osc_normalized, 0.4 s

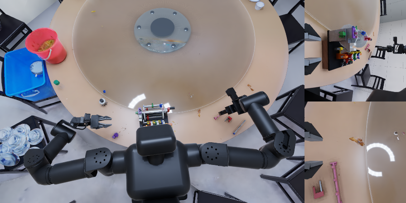R 257 -505 174, 2 27 -96, 28 -93 -25, 38. L 255 290 218, 0 -91 -42, -100 0 1, 33. Camera 10 4 1258, 33 -1 -94, -9 -100 -2

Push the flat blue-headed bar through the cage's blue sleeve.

[-0.163, -0.258, -0.126, -0.076, 0.163, -0.438, 0.28, 0.000, 0.000, 0.000, 0.000, 0.000, 0.000, 0.35]
